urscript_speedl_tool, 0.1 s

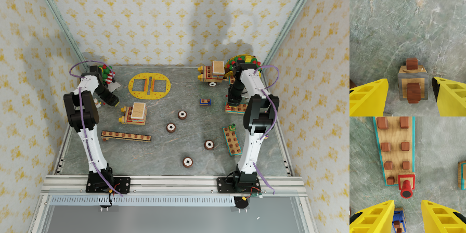R 313 861 581, 0 100 -1, -13 -1 -99, 35. L -356 928 635, 18 97 18, 73 -1 -68, 57. Camera 954, 1 87 49, 100 -1 0

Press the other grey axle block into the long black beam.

speedl(in_tool([0.000, 0.000, 0.000, 0.00, 0.00, 0.00]), a=5) # right
rq_move(161) # right
speedl(in_tool([0.005, -0.006, -0.003, 0.00, 0.00, 0.00]), a=5) # left
rq_move(96) # left
